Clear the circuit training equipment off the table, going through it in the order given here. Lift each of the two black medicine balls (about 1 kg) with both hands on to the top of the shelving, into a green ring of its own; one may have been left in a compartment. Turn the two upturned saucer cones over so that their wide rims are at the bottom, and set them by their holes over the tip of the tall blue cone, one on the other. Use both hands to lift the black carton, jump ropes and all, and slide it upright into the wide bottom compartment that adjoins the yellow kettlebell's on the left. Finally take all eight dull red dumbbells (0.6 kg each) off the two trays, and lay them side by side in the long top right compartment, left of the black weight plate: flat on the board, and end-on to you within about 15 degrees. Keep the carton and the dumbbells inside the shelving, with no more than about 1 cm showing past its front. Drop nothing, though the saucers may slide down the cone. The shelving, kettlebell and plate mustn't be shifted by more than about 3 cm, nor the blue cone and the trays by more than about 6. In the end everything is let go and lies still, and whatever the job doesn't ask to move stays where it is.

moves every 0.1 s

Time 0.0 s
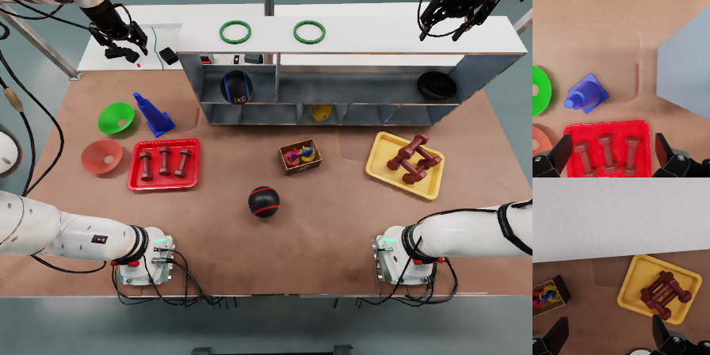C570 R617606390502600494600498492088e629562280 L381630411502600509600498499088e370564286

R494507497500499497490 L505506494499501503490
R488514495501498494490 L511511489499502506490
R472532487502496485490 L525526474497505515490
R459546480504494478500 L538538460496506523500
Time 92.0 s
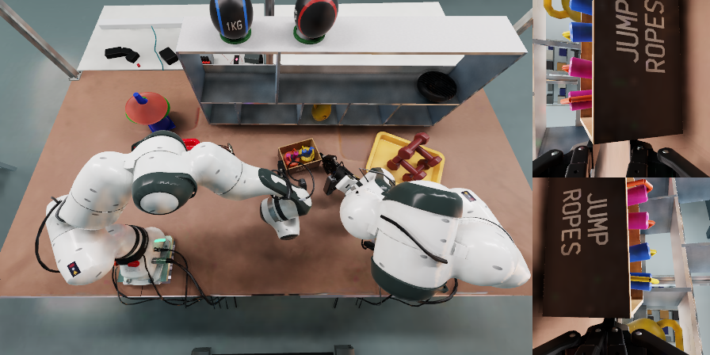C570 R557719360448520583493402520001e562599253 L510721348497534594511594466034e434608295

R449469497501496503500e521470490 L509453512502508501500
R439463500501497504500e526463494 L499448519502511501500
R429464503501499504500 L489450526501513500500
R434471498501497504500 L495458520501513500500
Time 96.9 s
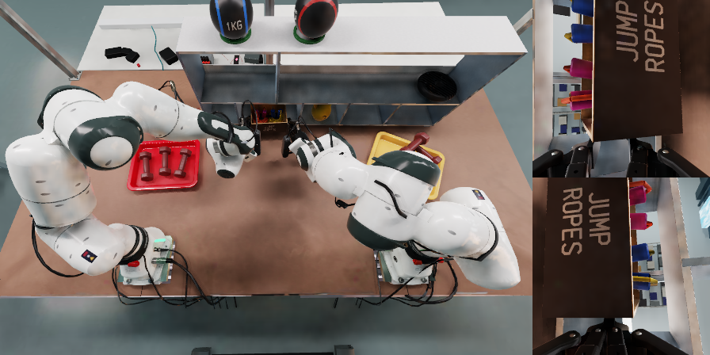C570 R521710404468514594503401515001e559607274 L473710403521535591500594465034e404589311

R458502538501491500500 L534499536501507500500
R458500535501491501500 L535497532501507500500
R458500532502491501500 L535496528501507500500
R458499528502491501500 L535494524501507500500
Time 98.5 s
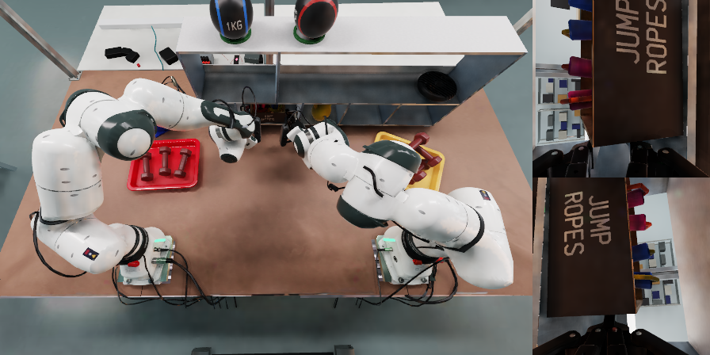C570 R520715421470514594506402517001e559616285 L472715423518534592501594465034e405599319

R511499493500510500500 L489497494501489503500
R513497495500510498500 L489496493500490503500
R513496498500508496500e505488503 L490496492500492503500
R511495502500505496500e507488507 L492497493500494503500
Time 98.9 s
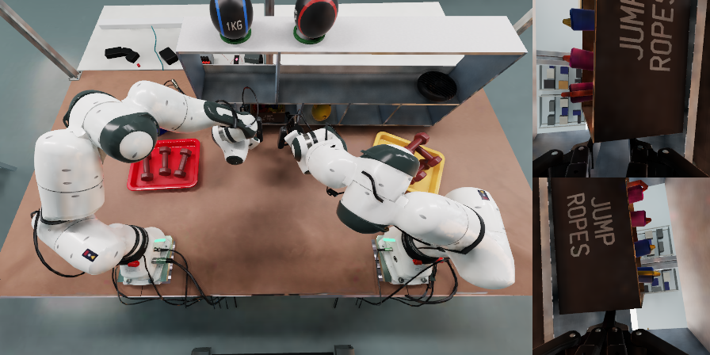C570 R521716417476514596509402516001e558616283 L470715422510534594504594466034e406599318

R511494505500504496500 L492497495500496503500
R510493506500503497500 L493497495500497503500
R509492506500502497500 L494498495500498503500
R508492506500502497500 L494498495499498503500
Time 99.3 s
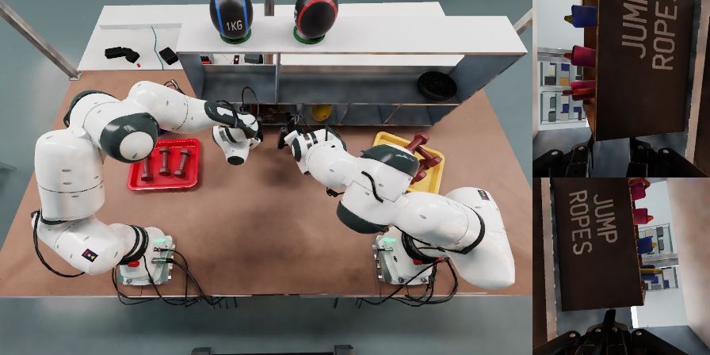C570 R522716417478514597509402516001e558616283 L470715422508533594505594466034e407599318

R508492506500502497500 L494498495499498503500
R507492506500502497500 L496497495500499503500
R505492504 L497496496
R503494502 L497496497
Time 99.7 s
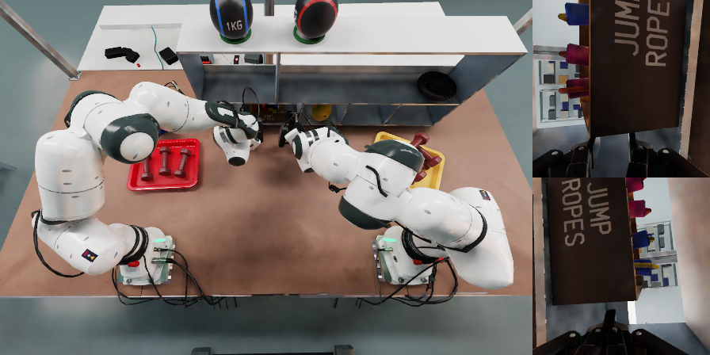C570 R524715419480515597507402516001e559614285 L469716421506534594503594466034e407599318

R501497499 L497495499
R500500498 L497495500
R499503498 L498495500
R499503499 L499496500
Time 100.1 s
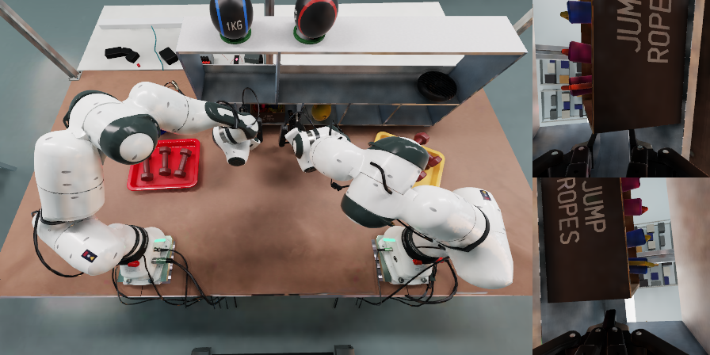C570 R524714419481515597507402516001e560612286 L469715421506533594502594467034e407598317

R498502500
R498501500
R498501501 L501502499
R498501501 L501503500
R498501501 L501502500
L501502500
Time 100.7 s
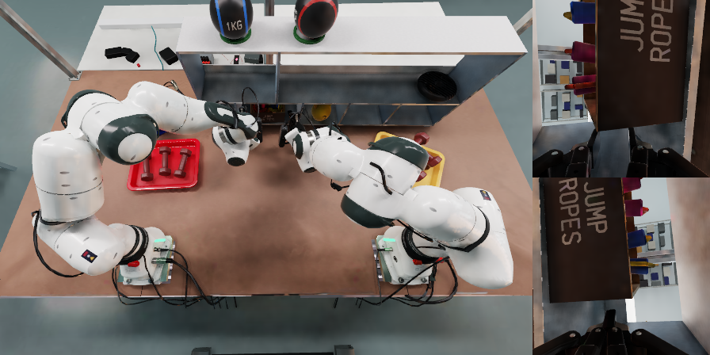C570 R524714418481515597507402516001e560612286 L468714420506533594502594466034e407598317

hold
hold
hold
hold
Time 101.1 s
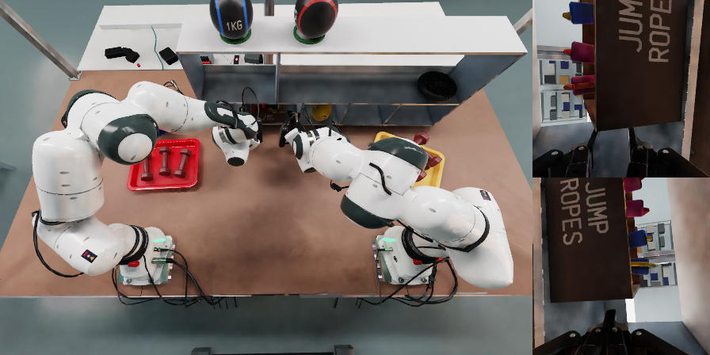C570 R524714418480515597506401516001e560612285 L468714420506534594502594466034e407598317

hold
hold
R498500501
R498500501
hold
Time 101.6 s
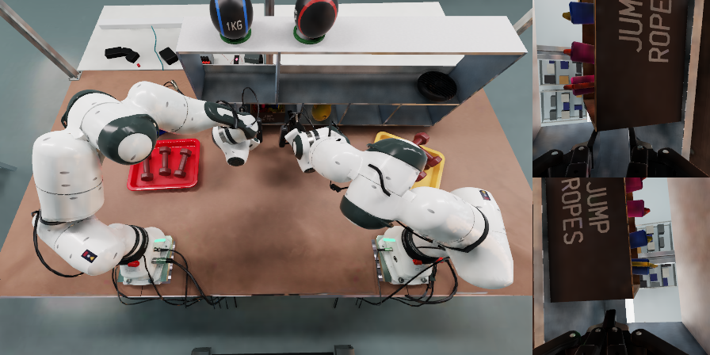C570 R524714418480514597505401516001e560613285 L468714420506534594502594466034e407598317

hold
hold
hold
hold
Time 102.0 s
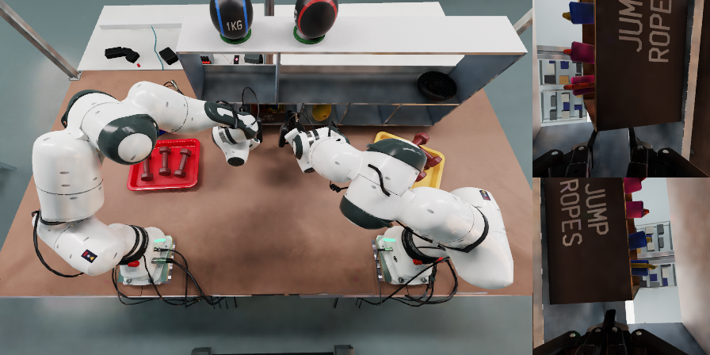C570 R524714419480514597506401516001e560613285 L468714420506534594502594466034e407598317

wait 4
R502500496 L500499497
R504499492 L500498493
R509497480 L501493482
R513495469 L501489471
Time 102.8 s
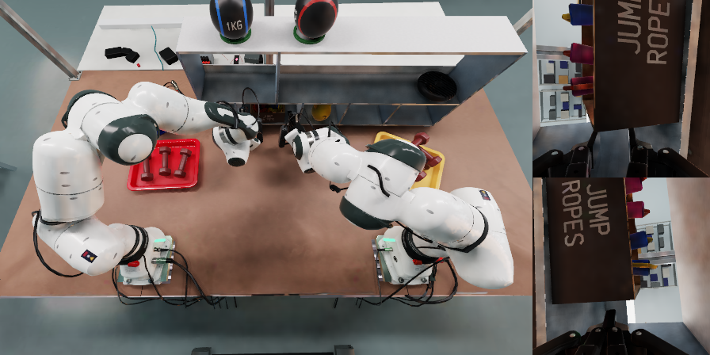C570 R524715417480514597506401516001e559613284 L469715419506534594503594466034e407597316

R518492454 L500483457
R521487444 L497476447
R518481432499502500540e516450467 L486471440500497498540
R514476425498503501540e522442467 L476468436499494496540
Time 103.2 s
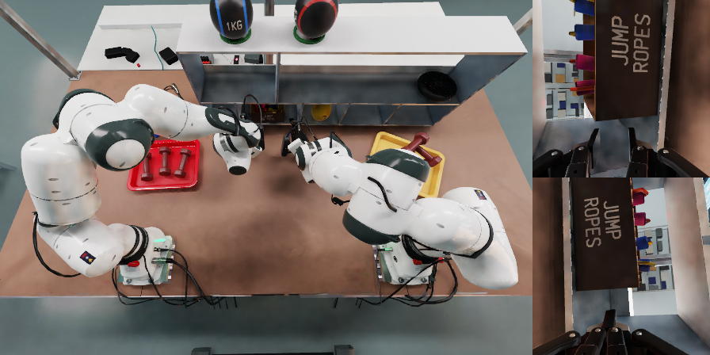C570 R525714405478513597506401515007e559609275 L470712406505536593504593464040e407591311

R500471418496506501540 L453468439497485490540
R486467414495508499540 L435468444495477486531
R473465412494509497540 L420472449493471482519
R466464412494509497538 L413476452492469480507
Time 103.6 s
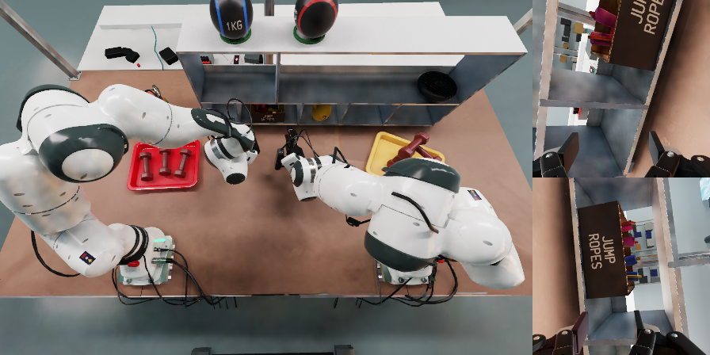C570 R517707383484515598509402517058e563597264 L454707391488544589527588460077e402580302

R471465412491511494525 L409482454491468479500
R478467412489513491512e539452488 L407487454490467479500
R491469410484516485500e543451495 L407490454489467479500
R500469409480517481500 L408491453489467478500
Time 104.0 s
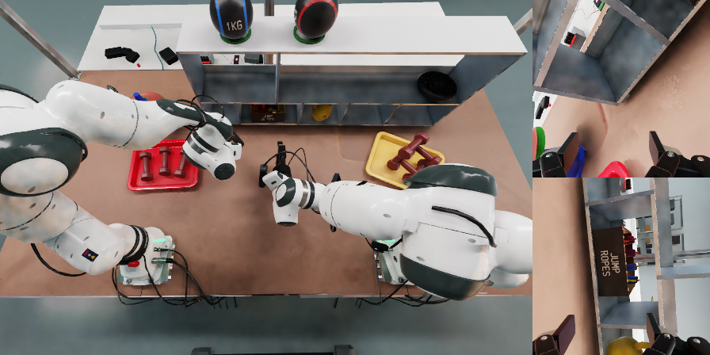C570 R508700357499525597506403525077e570587257 L429705379470560574559573466077e391570292

R515465413473516477500 L409491452490467478500
R526462417468514474500 L408491452490466479500
R545458430463509472500 L407491451490466479500
R558455440460505471500 L407491451490466479500
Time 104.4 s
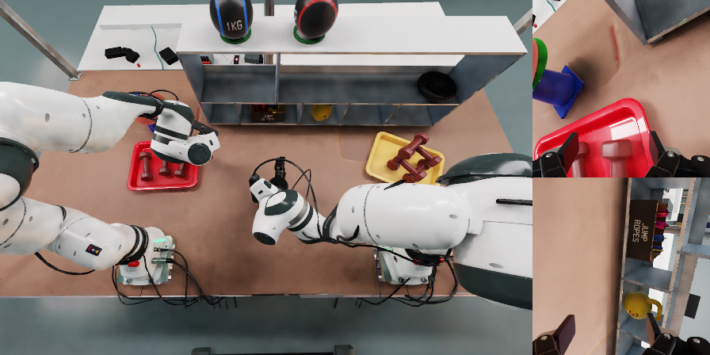C570 R513692334524549584489415552077e582576258 L405705367463577552584551485077e379563280

R574454459459500472500 L409493451490467480500
R587454471458496474500 L411494451490469481500
R595457486460492478500 L425505460492476486500
R599459493462490481500 L438515468494482489500
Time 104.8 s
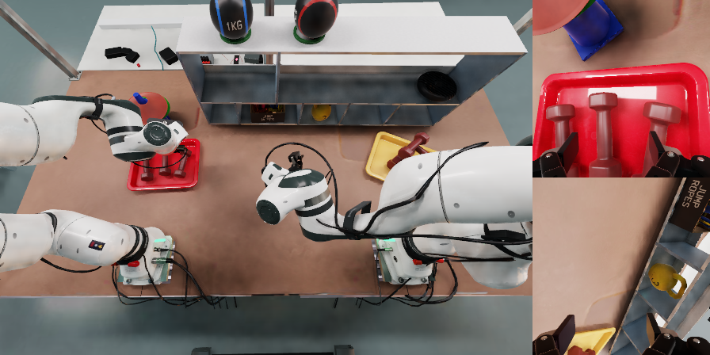C570 R534680329540567562471445578077e602566264 L381705358466588532594532511077e370560268

R601465500467489484500 L460522478496491495500
R601471502469488486500 L476525485496497498500
R600479504473488488500 L488519491497501501500
R598485506476488490500e597497499 L493515493498501502500
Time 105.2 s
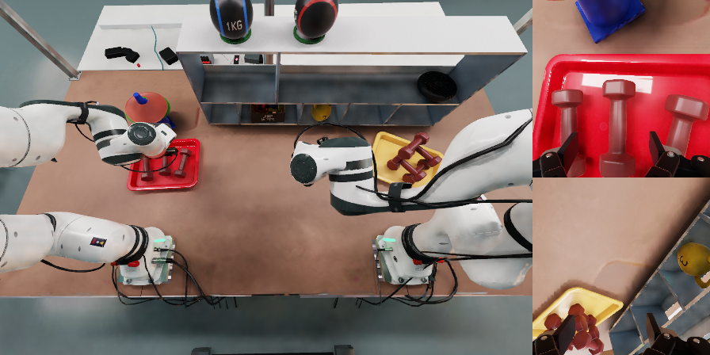C570 R562672335549575545459474587077e625561269 L374709355469591528595527517077e368560269

R596489508479487492500e594503492 L494511494498501503500
R596490513482486493500 L494508496499501503500
R595493514485487494500 L494506497499502503500
R594496513487487495500 L494506498499502503500
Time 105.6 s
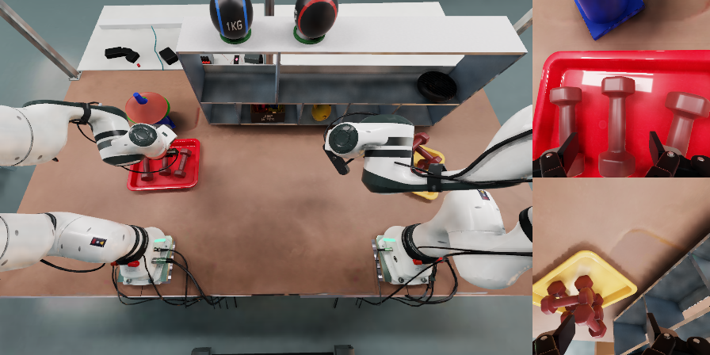C570 R590672342553577535452493587077e645561267 L374710354469591527595528516077e368560270

R592501512489488497500 L494506497
R591505512490488497500 L495505498
R589508511491488498500e571526461 L497503499
R586510512491488499500e562526456
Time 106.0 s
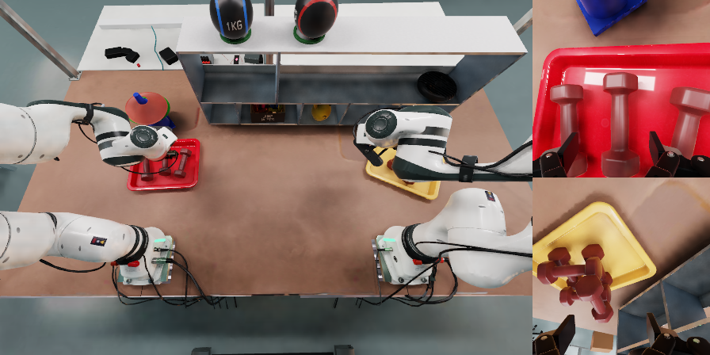C570 R620675349557576531447505585077e661565262 L373712353468591527594529515077e368561271

R583512513492489500500 L499498502
R580513514493489500500 L499498502
R566518512494490500500 L499498501
R553523511495490500500
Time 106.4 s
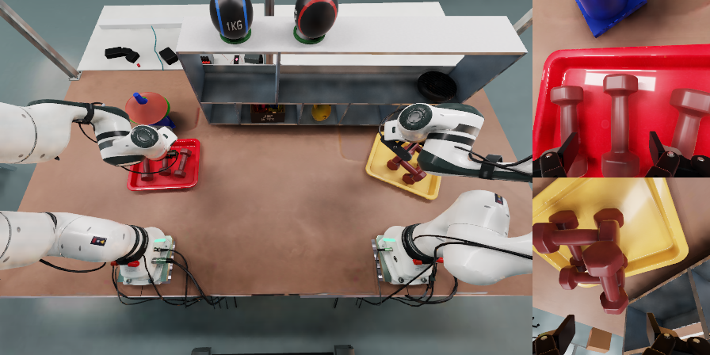C570 R646681355557577528443512582077e670569254 L373712353467591527594530515077e369561272

R530522507497491501500
R515519504498492501500
R503510502499493500500
R498504501499494499500e496498498
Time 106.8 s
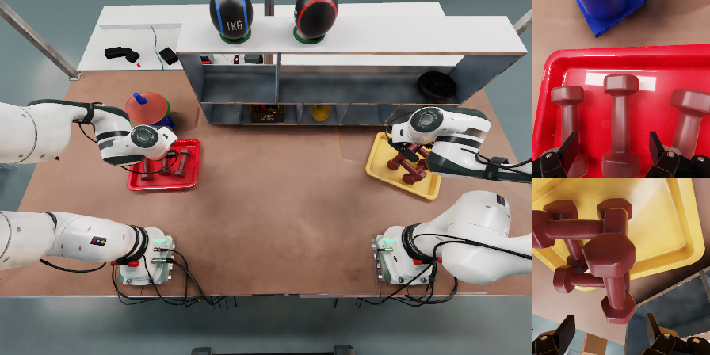C570 R653687356555579529441511580077e672570253 L373712353467591527594530515077e369561272

R496499501499494498500
R496498501499495498500
R497497501499495498500
R496496501499495498500
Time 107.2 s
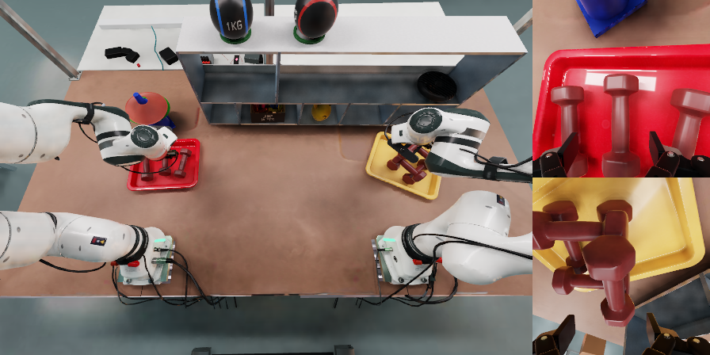C570 R653688357555579529440512579077e671570254 L373712353467591527594530515077e369561272

R497496501499495499500
R498497500500497499500
hold
hold
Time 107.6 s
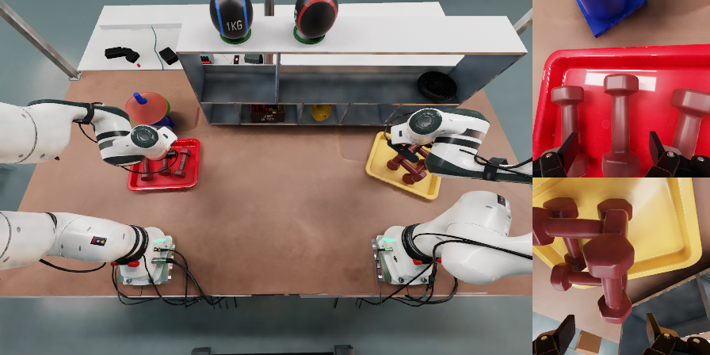C570 R652687357555578530438513577077e670569253 L373712353467591527594530515077e369561272

hold
hold
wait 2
R501504501 L499504500500500500492
R503508502 L498508501500500500492
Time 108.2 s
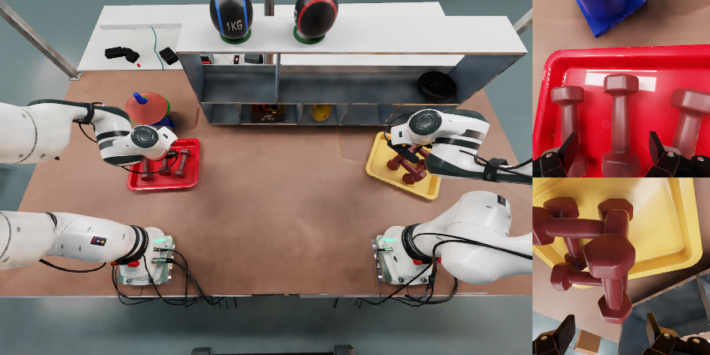C570 R652687357555578531438513577077e670569253 L373712353467590527594530515077e369561272

R507519503 L496520503500500500492
R512529503 L494531504
R515533504 L493539505
R515532505 L495542507497500498500
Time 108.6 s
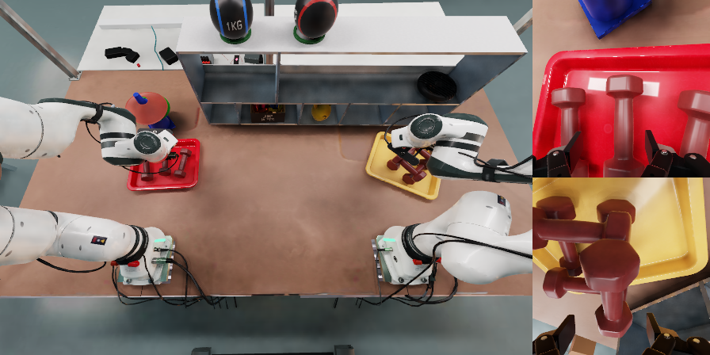C570 R655693357553579531436513576077e668568256 L371716354465589530594532516069e369562277

R513526507501503499500 L496541508496500497500
R512521510501503498500 L495537508496500497500
R510513512502503498500 L496530507496499497500
R508508513502503498500 L496524505497499497500
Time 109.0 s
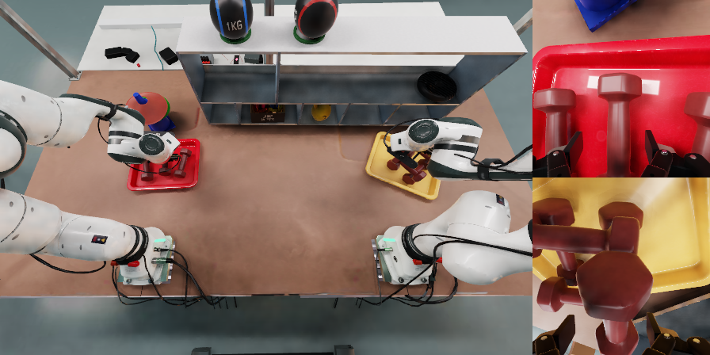C570 R658700357553579530436514575077e663566261 L369724356465589529593532516069e370565288

R505504512502503499500 L498517503498500497500
R503501510502503499500 L499512502498500497500
R503500509503503499500 L500509500498500497500
R502500508503503500500 L500508500498500497500
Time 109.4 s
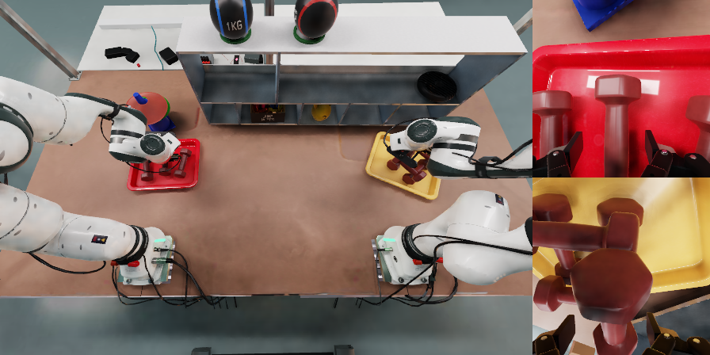C570 R659701358554579530436515575077e661565264 L369725357465589529594532516069e370566291

R502500507503503500500 L500508499498500497500
R502500507502503500500 L499508499498500497500
R501500506502503499460 L499508499498500498460
R501499505501502499460 L499507500498500499460
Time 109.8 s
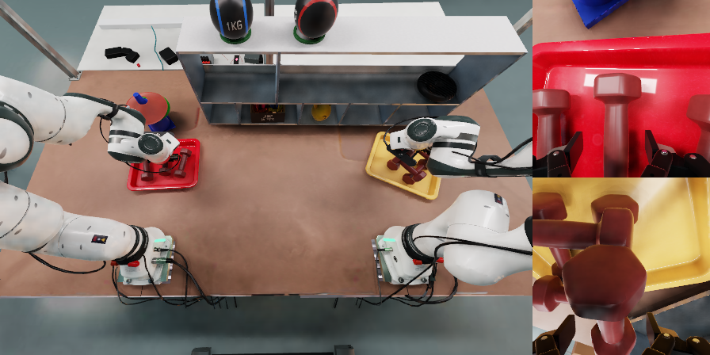C570 R659701360554579531437513577068e660565265 L369726356467590528594530516061e370566291

R501500502501501499460 L500505500498500500460
R501500500500500499460 L501503501499501500460
R501500499500500500460 L501501501500501500461
R500500499500500500464 L500499500500501500472
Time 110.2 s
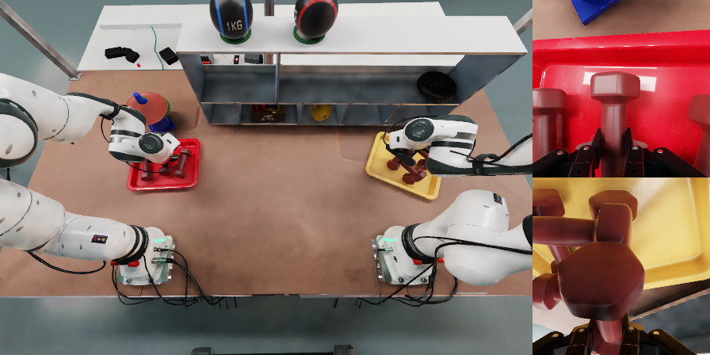C570 R659701360555578531438514577027e659564266 L369728357467591527594529516027e370567293

R499500499500500501474 L500498500500501500474
R499500499500500501474 L500498500500501500474
R499500499500500501474 L500498500500501500474
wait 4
R499495499 L500493500
R499490499 L500488500
R499477499 L500476500
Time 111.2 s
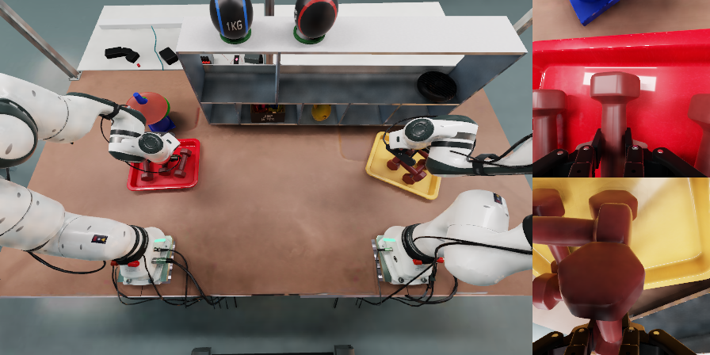C570 R659701360555578531438514577027e659564266 L369728357467591527594530515027e370567293

R499465499 L500464500
R499462498e532512459 L500459499
R499463497e534513459 L499457498503498501490
R500472496 L498464495504498501490
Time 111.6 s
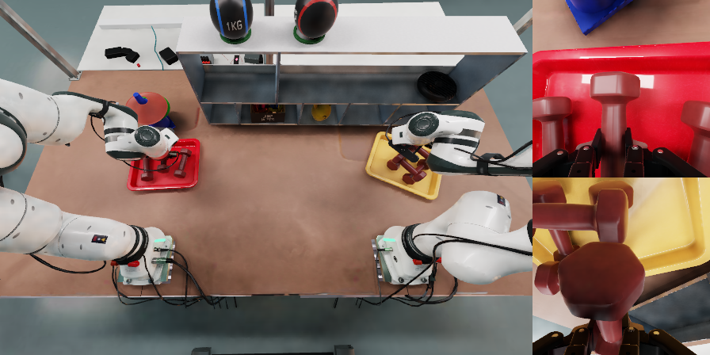C570 R659694362556577531439512578027e662565261 L370722358469592525595529512027e369565288

R500480494 L497473493503498502490
R500486493 L496480492502498502490
R499489493 L496485493501497502490
R500489494 L496486495502497502490
